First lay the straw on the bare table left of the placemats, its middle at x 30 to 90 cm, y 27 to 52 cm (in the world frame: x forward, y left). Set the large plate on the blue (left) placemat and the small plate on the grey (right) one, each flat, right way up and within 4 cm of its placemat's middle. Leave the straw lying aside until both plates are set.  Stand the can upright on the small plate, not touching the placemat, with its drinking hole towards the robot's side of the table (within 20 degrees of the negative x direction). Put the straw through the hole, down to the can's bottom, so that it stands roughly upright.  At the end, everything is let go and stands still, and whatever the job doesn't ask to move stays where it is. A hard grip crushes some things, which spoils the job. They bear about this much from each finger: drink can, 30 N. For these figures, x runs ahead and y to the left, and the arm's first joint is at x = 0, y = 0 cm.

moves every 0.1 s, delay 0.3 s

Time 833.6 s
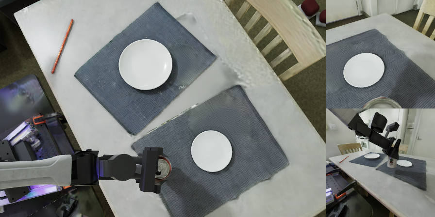C579 R503680241588547493492499400062

R545524509498512510500
R545522510498510508500
R545520511498509505500
R538524510499507502500
R532529509499505500500
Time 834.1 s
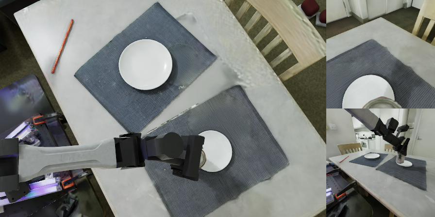C579 R528679247586548482480498402062

R516539504499503502500
R506544501499501504500
R499538499499501505500
R499529499499501503500
R500523499
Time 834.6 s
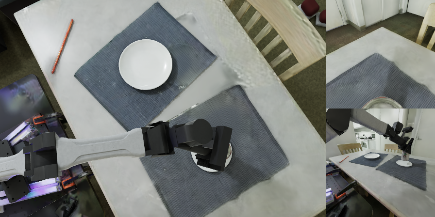C579 R544680252587544477475500403062

R500522499
R500522499
R500522499
R499521499
R498517499
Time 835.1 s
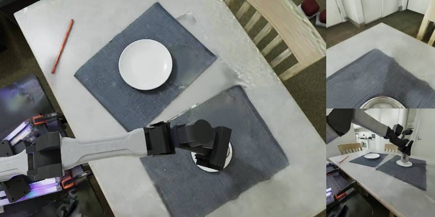C579 R544683252586545477475499403062

R498510500
R499503500
R499503500
R499503501
R499503500
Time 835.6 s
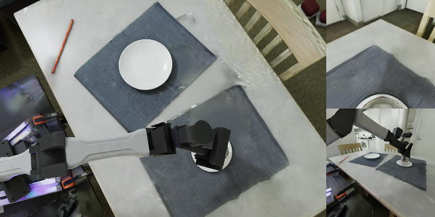C579 R544688251586546476474499403062

R499503500
R499503501
R499503500
R499503500
R499502500
R499503500
R499503500500499501514
R499502500500499501513
R499502501500499501510
hold
R500497501
R500496501
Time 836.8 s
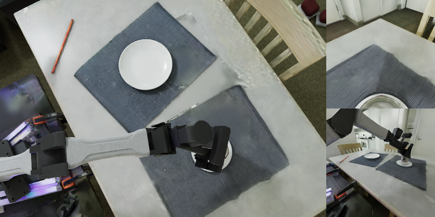C579 R544689251585546476474498404075

R500496501
R500496500
R498490501500500497500
R495485502501501496500
R491481504501501495500
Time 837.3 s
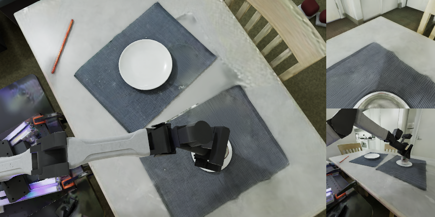C579 R543690252585547477474498403074

R492465506501501492500
R490446508502502488500
R488435510502502486500
R479436513501501488500
R472442516500499490500
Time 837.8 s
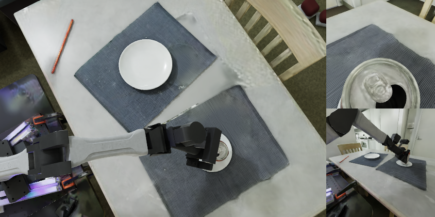C579 R536700252581554477476495403074

R459458527498493496500
R451471537496487502500
R446480544494483506500
R444483549494480508500
R441486548494479509500
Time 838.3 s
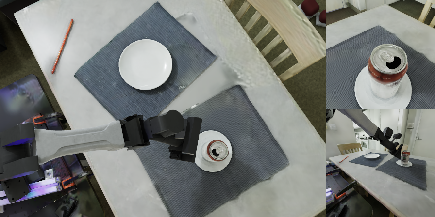C579 R521690259582554480481494402074

R439487546493479510500
R439488544493479511500
R439488543493479511500
R438489543493479512500
R437490542493478512500
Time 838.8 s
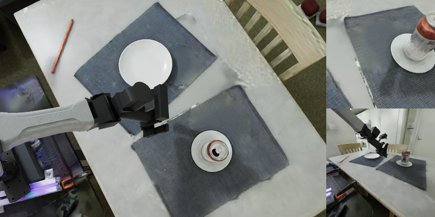C579 R497691280576565496509485402074

R436491541493478513500
R436492540493478513500
R436491540493478513500
R437490540494478513500
R440486542495478513500
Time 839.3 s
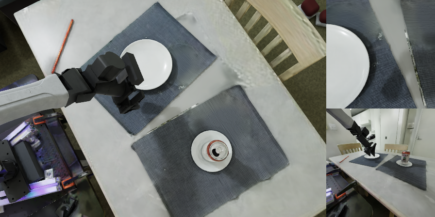C579 R472692300562578510540480410074

R444482546496479512500
R445483547496479511500
R443491546495479512500
R440500541492479514500
R439502539491479515500
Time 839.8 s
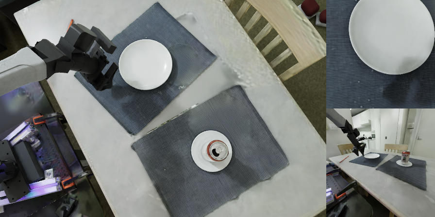C579 R446692318541589518568483429074

R441499539492480514500
R443496540493480513500
R448494539494482511500
R454495537495484510500
R463496532496487507500
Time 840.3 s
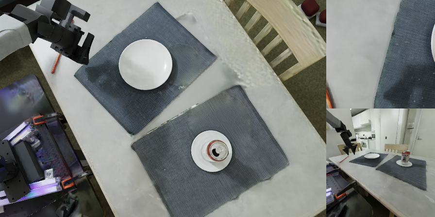C579 R422692337520596519587491452074

R470497527498489505500
R481496525501492502500
R488495527504494500500
R496495520504497500500
R501495513503498499500
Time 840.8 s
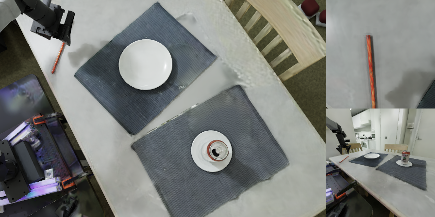C579 R405693353507598517596499471074

R502496506
R503496504
R503496505
R503496506
R503496506
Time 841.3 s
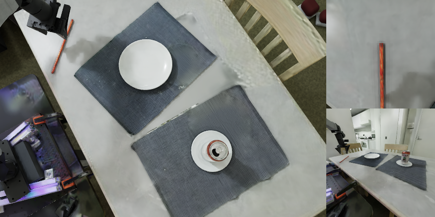C579 R402693357505598519597500474074

R502497504
R502499502
hold
hold
hold
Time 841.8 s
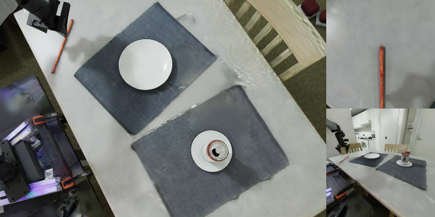C579 R403692359506598520597500475074

hold
hold
R501507505502501500460
R502514511504500499460
R502521512503500499466
R501528509502500500487
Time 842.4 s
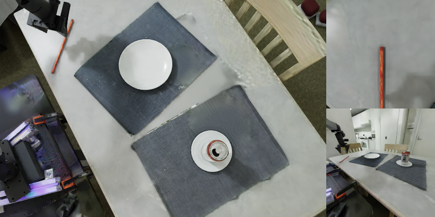C579 R403692359506598520597500475067

R500531505500500501507
R499530503
R500527504499500500500
R500525504
R499524502499500500500
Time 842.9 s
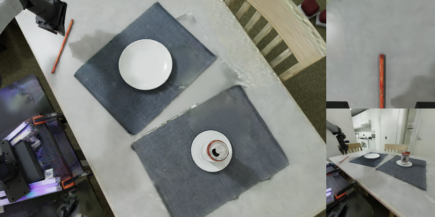C579 R404698362506597523597500475026

R498523500498500501500
R498517499
R498512498
R498506499
R499502500
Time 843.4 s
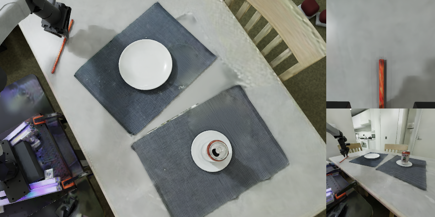C579 R404706363506597521597500475025

R499501500
R499501500
R499501500
R498502499
R498502499
R498501499
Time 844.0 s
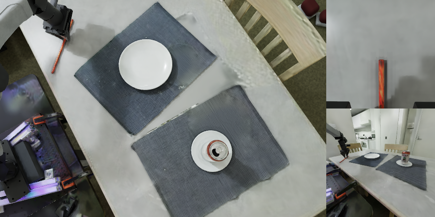C579 R404708363506598520597500475025

R498502499
R499501499
R499502499
R499501499500500500475
R499501499500500500475
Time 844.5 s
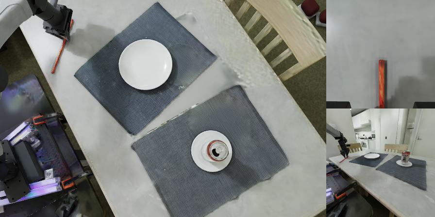C579 R404708363506598521597500475025

R498501499499500500487
R498502498499500501495
R499501498499500501495
R499501498499500501495
R498492496
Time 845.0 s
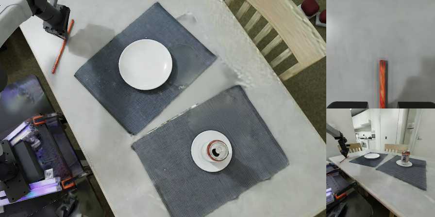C579 R404708363506597522597499475006

R497484494
R497475491
R496466489
R496462489
R498459495
R501462500504500499495
R502467504505500499495
R503472506506500498495
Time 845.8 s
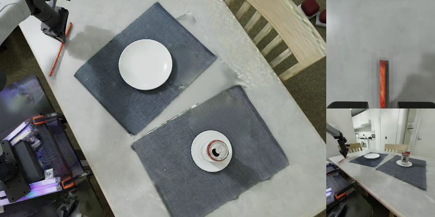C579 R402706359505599516597500475006

R503473508507500498495
R504473509507500498495
R504473509507500498495
R504475509507501498495
R503481507505501499495
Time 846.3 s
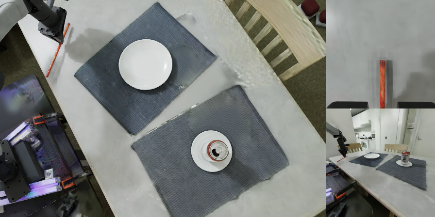C579 R402704357504599514597500475006

R503490505503500499495
R502499503
R501504499
R501504499
R501504499
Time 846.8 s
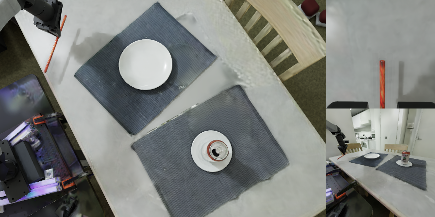C579 R402696360506598521597500475006

R501504499
R500504499
R500504499
R500504499
R500504499
R500504499
R512496510512503500495
R525488520525506499495
R539477503530508498495
R554459489534510496495
R563447478534510494495
R564445473532509492495
R559451470529506490495
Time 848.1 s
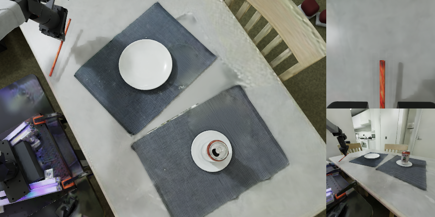C579 R407699356506595531595504471006

R554460465525504490495
R550464463523502490495
R551463463523502490495
R552460464523502488495
R551458465524502487495
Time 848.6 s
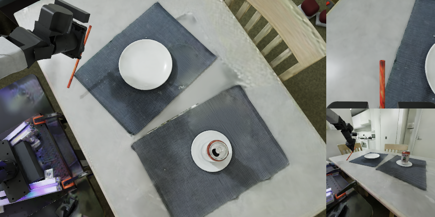C579 R432682338520580557590508457006

R550457465524502487495
R548458464524502487495
R548458463524502487495
R547457463524502486495
R547456462524503486495
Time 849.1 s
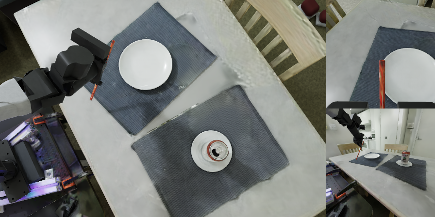C579 R455670319536560571585511449006

R546454462523503486495
R546455462523504487495
R546459462523504488495
R549462462523504489495
R551461461523504489495
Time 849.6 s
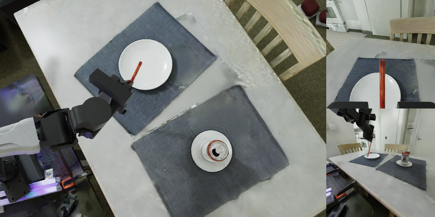C579 R477655299552533579580513442006

R551458460522505489495
R549456459522505488495
R548458459521506489495
R548463458520506491495
R550470457519506493495
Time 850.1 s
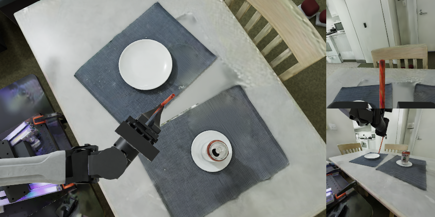C579 R499645279564506576574521436006

R551475456517507494495
R551482456513507496495
R550489456510507498495
R547492460504508498495
R544496462499509498495
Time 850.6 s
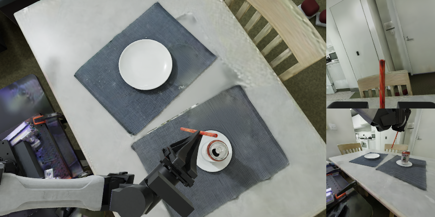C579 R521634260572483568569527433006

R534504471496508498495
R527510478494507496495
R516523488496504499495
R509531494499502502495
R505527496500502503495
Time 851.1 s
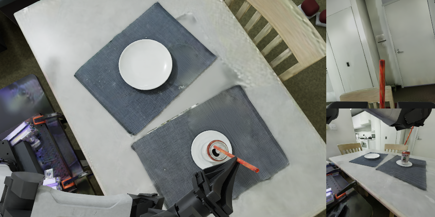C579 R538627246575475561566522428006

R503520497
R502515497
R502514497
R502514497
R502514497
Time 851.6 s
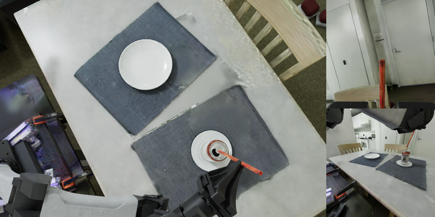C579 R540632245576476560565520426006

R502512497
R502508497
R501504498
R501503499
R501502499
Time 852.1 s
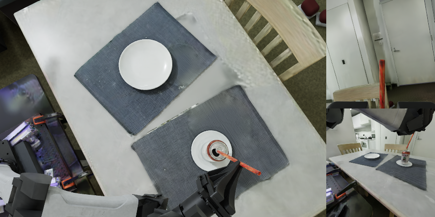C579 R540634244577477560564521426006

R500501499
hold
hold
hold
R499503498
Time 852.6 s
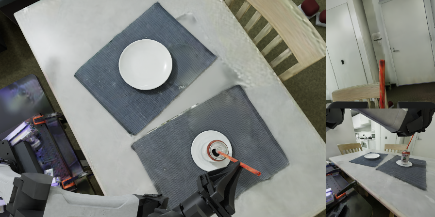C579 R541635244577477559563521425006

R497506496
R497509497
R496510498
R496507501
R496507503
R497506504
R497505505
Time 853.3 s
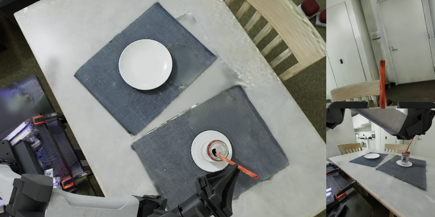C579 R540639242578478558562522425006

R498504505
R498506505
R498507505
R498508506
R499506506
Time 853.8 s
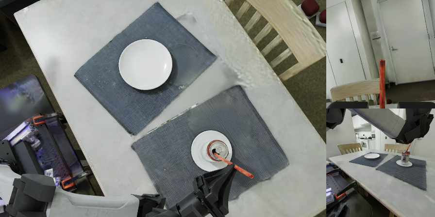C579 R539642243578477558562521425006

R499503505
R499501505
R499499505
R499499505
R499499505
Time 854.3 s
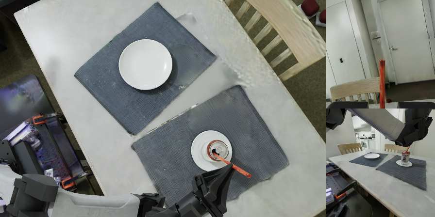C579 R539644243578477558562521425006

R499499504
R500500502
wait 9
R498505505495500495495
R497510509489500490495
R495521513487500489495
R494531516487500490495
R494537514489500492495
R494540511491500494495
